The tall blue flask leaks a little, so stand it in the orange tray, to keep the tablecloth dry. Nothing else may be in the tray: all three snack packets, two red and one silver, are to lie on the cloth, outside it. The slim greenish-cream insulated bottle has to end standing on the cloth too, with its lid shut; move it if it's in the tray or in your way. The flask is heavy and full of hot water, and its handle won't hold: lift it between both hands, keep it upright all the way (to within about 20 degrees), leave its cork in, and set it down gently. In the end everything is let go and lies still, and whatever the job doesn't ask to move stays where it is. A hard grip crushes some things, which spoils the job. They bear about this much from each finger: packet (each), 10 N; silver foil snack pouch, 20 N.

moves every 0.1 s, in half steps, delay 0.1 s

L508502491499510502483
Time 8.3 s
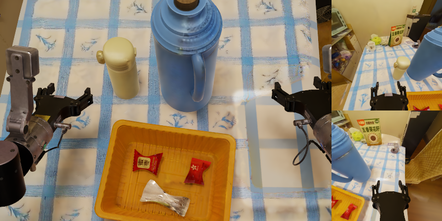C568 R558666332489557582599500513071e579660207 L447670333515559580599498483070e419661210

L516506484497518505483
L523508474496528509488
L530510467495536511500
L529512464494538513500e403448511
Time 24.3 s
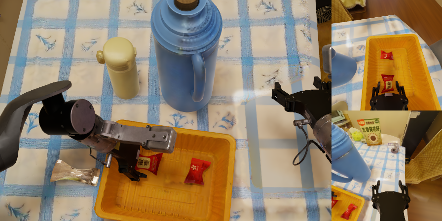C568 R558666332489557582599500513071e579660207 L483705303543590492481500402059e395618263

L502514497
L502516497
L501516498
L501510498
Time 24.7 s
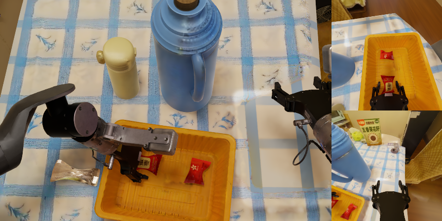C568 R558666332489557582599500513071e579660207 L483708303543590492481500402059e396619263

L501504498500500500495
L501502498500500500495
L501500498500500500495
L500500500500500500495
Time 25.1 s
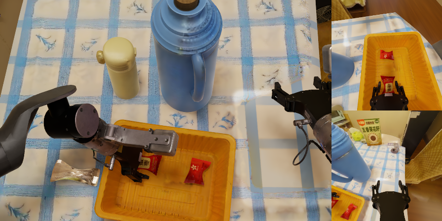C568 R558666332489557582599500513071e579660207 L483708303543590492482500402055e396620263

L500500500499500502495
L500500500500500500495
L500500500500500500495
L500500500500500500495
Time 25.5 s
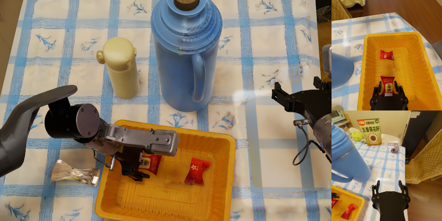C568 R558666332489557582599500513071e579660207 L483708303543590492482500402048e396620264

L500500500500500500495
L500500500500500500495
L500500500500500500495
L500500500500500500495
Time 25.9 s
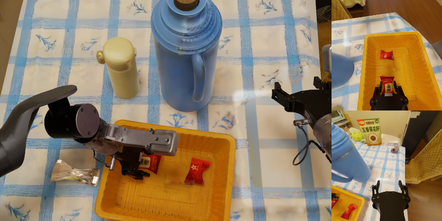C568 R558666332489557582599500513071e579660207 L483709303543590492482500402042e396620263

L500500500500500500495
hold
hold
hold
